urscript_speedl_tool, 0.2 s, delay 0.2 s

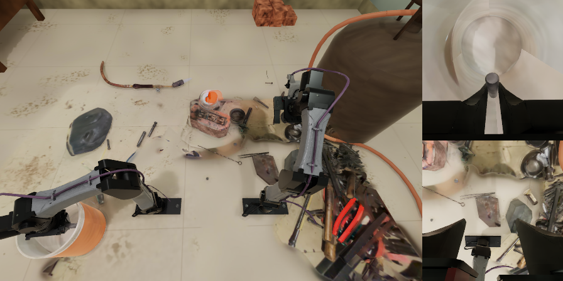R 314 635 470, 0 86 50, 100 -1 2, 87. L -528 782 88, -37 93 -1, -13 -4 99, 18. Camera 944, 1 86 51, 100 -2 0

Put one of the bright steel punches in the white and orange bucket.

speedl(in_tool([0.000, 0.000, 0.000, 0.00, 0.00, 0.00]), a=5) # right
rq_move(0) # right
speedl(in_tool([-0.061, 0.001, 0.132, -0.01, 0.00, -0.01]), a=5) # left
rq_move(255) # left
